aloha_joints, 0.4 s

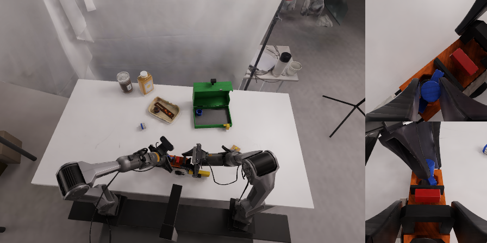R joints 41 103 -27 -70 -54 22, 201 -22 100, 9 89 -46, 99 -10 0, 52. L joints -54 80 -38 12 19 -18, 208 55 103, 38 -38 -84, -71 -70 -1, 19. Camera -150 -30 1059, 51 2 -86, 6 -100 1
[-0.938, 1.398, -0.665, 0.214, 0.337, -0.319, 0.19, 0.719, 1.789, -0.470, -1.228, -0.937, 0.391, 0.52]

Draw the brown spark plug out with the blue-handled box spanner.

[-1.111, 1.452, -0.712, 0.704, 0.525, -1.217, 0.00, 0.719, 1.789, -0.470, -1.228, -0.937, 0.391, 0.11]
